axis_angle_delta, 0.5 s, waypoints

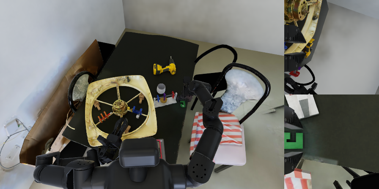R 616 -374 31, 26 -3 -97, -12 -99 0, 52. L 375 95 208, 91 -40 3, -39 -86 34, 22. Camera -105 -22 1185, 57 -1 -82, -4 -100 -2

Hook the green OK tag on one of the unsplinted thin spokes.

right position: 0.4 0.0 -2.2; rotation: -0.71 -0.56 -0.43 0.3; gripper: 5.2
left position: 0.0 0.0 0.0; rotation: -0.65 0.74 -0.16 0.1; gripper: 2.1
